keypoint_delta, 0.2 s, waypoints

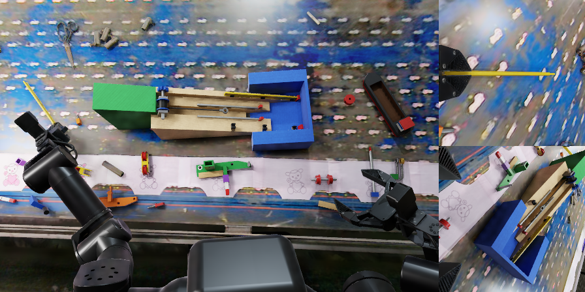R 276 899 113, -53 64 55, 72 0 69, 103. L -667 1080 348, -45 71 55, 78 0 63, 5. Camera 1102, -7 97 24, 100 7 0

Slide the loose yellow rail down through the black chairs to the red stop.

R500500500500500500500500500 L501500499498501498505501504
